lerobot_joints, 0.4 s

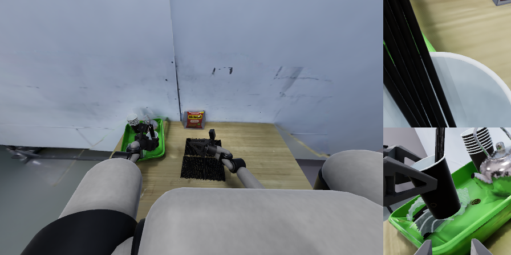R joints 15 18 -20 -100 22 3 -51, 469 62 162, 36 93 5, 87 -31 -38, 21. L joints 26 36 16 -122 22 28 -22, 512 294 142, 82 -27 -50, -31 -95 0, 65. Torso joints 696. Base. Camera 65 61 699, 69 1 -72, 2 -100 0
{"right_j1.pos": 15.0, "right_j2.pos": 18.0, "right_j3.pos": -19.6, "right_j4.pos": -99.7, "right_j5.pos": 22.1, "right_j6.pos": 2.6, "right_j7.pos": -51.4, "right_grip.pos": 24, "left_j1.pos": 26.4, "left_j2.pos": 36.4, "left_j3.pos": 16.1, "left_j4.pos": -122.4, "left_j5.pos": 21.7, "left_j6.pos": 28.4, "left_j7.pos": -22.5, "left_grip.pos": 72, "t1.pos": 696.0, "forward.pos": 0.0, "left.pos": 0.0, "turn_left.pos": 0.0}

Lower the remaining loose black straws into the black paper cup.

{"right_j1.pos": 15.0, "right_j2.pos": 18.0, "right_j3.pos": -19.6, "right_j4.pos": -99.7, "right_j5.pos": 22.1, "right_j6.pos": 2.6, "right_j7.pos": -51.4, "right_grip.pos": 25, "left_j1.pos": 25.6, "left_j2.pos": 36.0, "left_j3.pos": 17.2, "left_j4.pos": -120.9, "left_j5.pos": 22.4, "left_j6.pos": 28.7, "left_j7.pos": -22.4, "left_grip.pos": 72, "t1.pos": 696.0, "forward.pos": 0.0, "left.pos": 0.0, "turn_left.pos": 0.0}
